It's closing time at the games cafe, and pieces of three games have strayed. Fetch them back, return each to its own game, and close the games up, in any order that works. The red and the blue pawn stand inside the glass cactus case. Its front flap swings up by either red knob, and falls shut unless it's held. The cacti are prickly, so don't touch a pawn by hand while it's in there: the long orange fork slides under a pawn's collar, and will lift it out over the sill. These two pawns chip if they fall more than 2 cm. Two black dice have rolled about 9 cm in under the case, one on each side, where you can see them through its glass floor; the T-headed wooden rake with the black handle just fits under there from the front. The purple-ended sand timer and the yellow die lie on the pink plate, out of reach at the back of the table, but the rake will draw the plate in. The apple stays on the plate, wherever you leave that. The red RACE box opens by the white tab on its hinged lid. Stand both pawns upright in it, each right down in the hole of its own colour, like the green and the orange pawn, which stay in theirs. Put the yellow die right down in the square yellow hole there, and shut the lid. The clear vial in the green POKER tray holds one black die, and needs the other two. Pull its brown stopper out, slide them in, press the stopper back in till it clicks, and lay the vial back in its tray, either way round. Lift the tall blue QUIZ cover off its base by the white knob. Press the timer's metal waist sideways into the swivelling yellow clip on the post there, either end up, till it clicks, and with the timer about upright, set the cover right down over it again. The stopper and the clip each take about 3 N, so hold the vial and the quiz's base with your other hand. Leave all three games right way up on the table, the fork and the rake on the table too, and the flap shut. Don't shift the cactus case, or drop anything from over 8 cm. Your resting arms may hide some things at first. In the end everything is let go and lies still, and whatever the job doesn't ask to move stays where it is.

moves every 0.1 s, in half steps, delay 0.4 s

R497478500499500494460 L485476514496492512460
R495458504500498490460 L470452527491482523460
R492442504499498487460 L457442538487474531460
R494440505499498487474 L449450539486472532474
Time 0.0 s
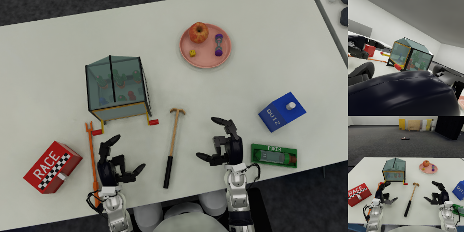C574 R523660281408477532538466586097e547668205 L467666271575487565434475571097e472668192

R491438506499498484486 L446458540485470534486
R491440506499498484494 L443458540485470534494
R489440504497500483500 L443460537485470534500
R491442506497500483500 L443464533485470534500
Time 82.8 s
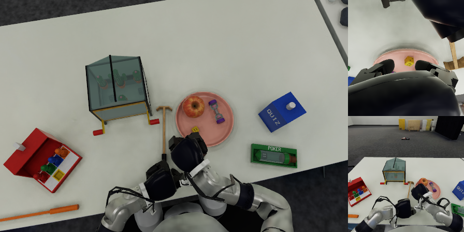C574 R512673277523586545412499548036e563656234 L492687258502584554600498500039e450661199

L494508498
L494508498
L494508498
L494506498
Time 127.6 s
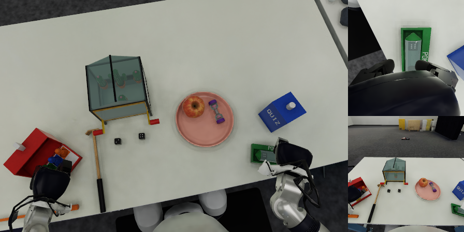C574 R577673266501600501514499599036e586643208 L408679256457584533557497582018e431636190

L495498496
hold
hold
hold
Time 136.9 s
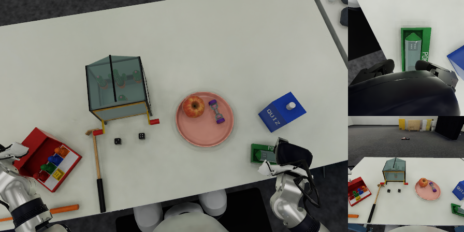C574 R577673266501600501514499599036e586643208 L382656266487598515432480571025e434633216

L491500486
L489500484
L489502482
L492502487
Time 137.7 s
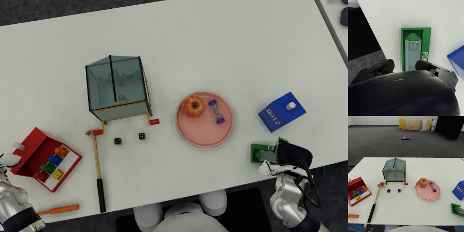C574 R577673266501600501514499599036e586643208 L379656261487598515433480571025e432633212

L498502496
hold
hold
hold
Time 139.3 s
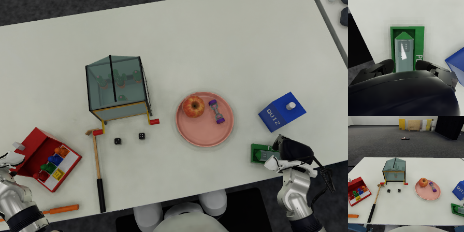C574 R580681270484599503514499599036e584648206 L381660263489598517431480570070e433634214

R497504500 L524516511498500503505
R498504499 L524498501499504504505
R498504499 L530490497500504503505
R498504499 L528484496503508502500
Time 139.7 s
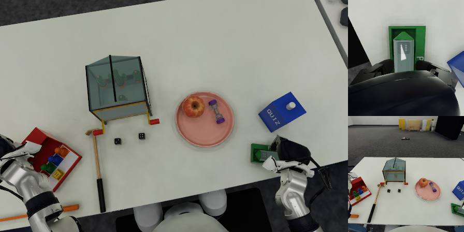C574 R580683270484599504513498599037e583649205 L386667270490598517430481569073e437637220

R498504499 L525484496504508498500
R498504499 L522486497505510496500
R497504498 L521486495505510496500
R497504498 L528480489508514496500
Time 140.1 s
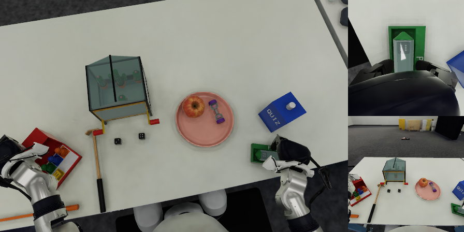C574 R580683270484599504513498599037e583649205 L389668269488598517431479569074e437640216

R497504498 L535476483511518496500
R497504498 L544472478515522493500
R497504498 L547474473516526492500
R497504498 L553478469517528490500
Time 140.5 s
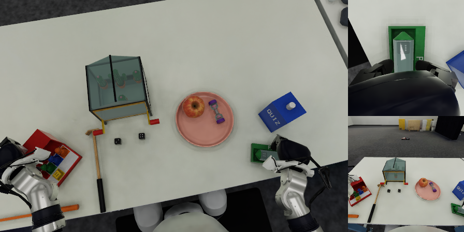C574 R580683271484599504513498599038e583649206 L392666266489598519435478573074e435642210

R498504496 L557482467519530491500
R497504498 L557490467520530490500
R497504498 L555498466521532488500
R497504498 L551508468521534488500
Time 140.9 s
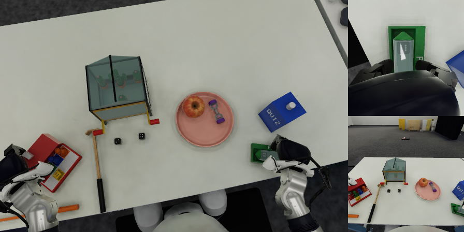C574 R580683271484599504513498599038e583649206 L398664260495596526443476579075e434643198

R497504498 L547518470521534488500
R498504496 L539524474521532488500
R497504498 L532528477518530489500
R497504498 L523530479514524488500
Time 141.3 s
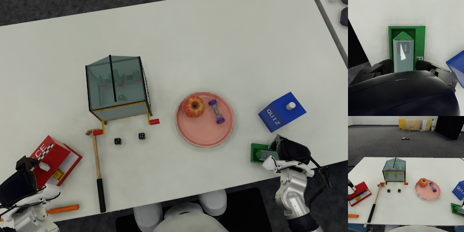C574 R580683271484599504513498599038e583649206 L407665252507594534456472586075e436644185

R498504496 L519530481510522490500
R498504496 L511520486506512492500
R497504498 L507512490502506494500
R497504498 L503506492
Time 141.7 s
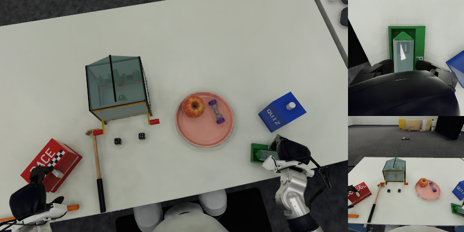C574 R580683271484599504513498599038e583649206 L414670248520589541471466589075e440646177

R498504496 L502506494
R498504496 L502504494
R497504498 L502504494
R498504496 L501474496
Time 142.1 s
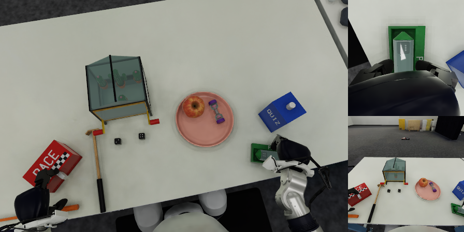C574 R580683271484599504513498599038e583649206 L416673246525587542477463590075e440646176

R497504498 L501444496
R497504498 L500438500
R498504496 L516436512502516504500
R498504496 L534440518499528504500
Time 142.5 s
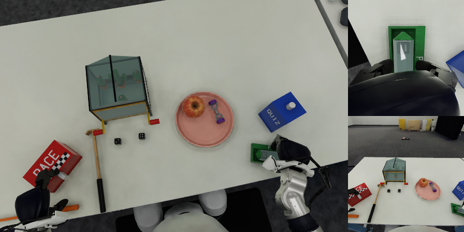C574 R580683271484599504513498599038e583649206 L416673246527587542477463590075e440646176

R497504498 L549446524498538503500
R497504498 L559456528498542503500
R498504496 L560466529498542503500
R498504496 L564472527495542504500
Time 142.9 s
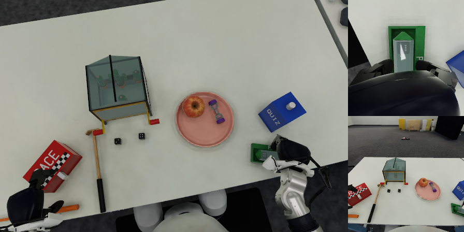C574 R580683271484599504513498599038e583649206 L418664246528587539481465592075e439643175

R497504498 L564474527493542502500
R497504498 L564476527493542502500
R498504496 L563476526493542502500
R498504496 L559478524493542502500
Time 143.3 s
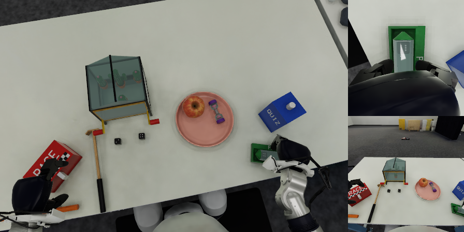C574 R580683271484599504513498599038e583649206 L427656251535589530506466594075e435639179

R497504498 L559480524493542502500
R497504498 L559480524492540501500
R498504496 L558482526492540501500
R498504496 L558482526492540501500
